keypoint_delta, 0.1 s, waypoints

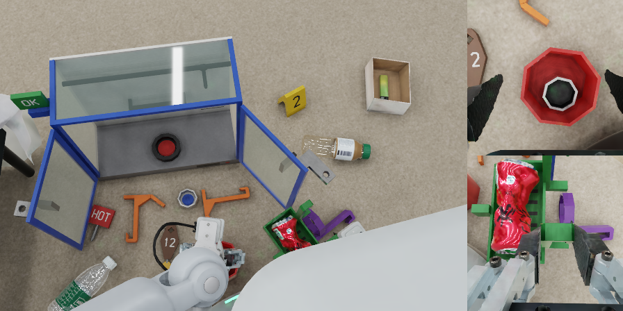R 204 988 182, -33 82 47, 82 0 57, 27. L -42 1075 178, 5 95 32, 99 -1 -13, 92. Camera 1172, 0 94 35, 100 0 0

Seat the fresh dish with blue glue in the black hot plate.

R500500500522500516477500484 L428533572512481545494479546
